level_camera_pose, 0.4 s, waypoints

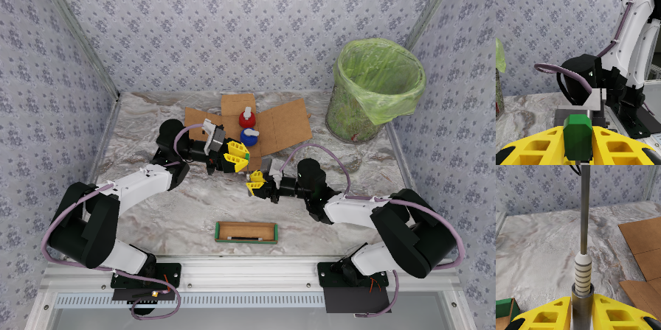R 5 707 351, -95 19 24, 25 3 97, 13. L -13 582 358, 98 -2 -19, -19 -2 -98, 17. Camera 853, -1 87 50, 100 1 0
R501677338405519524525503597013 L497645340598498481481498402017

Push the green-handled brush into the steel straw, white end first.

R501676339405518525526501597000 L497647340598499482482497402001
